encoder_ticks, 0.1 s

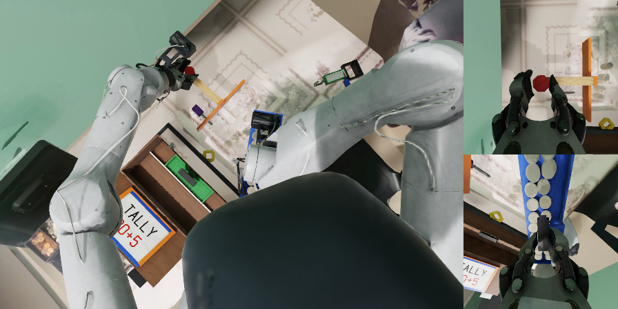R joints 36 -80 -51 -124 138 29 -40, 283 -99 168, 19 -8 -98, -46 -89 -2, 19. L joints 13 -81 5 -36 20 -31 -21, 604 11 135, 32 -59 -74, -87 -49 1, 30. Camera 190 20 1054, 15 -5 -99, -32 -95 0
2454,1137,1471,639,3616,2378,1594,19,2192,1131,2099,1637,2272,1699,1809,30

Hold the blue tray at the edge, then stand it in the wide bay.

2459,1124,1489,656,3601,2407,1614,0,2190,1129,2099,1643,2273,1699,1809,0
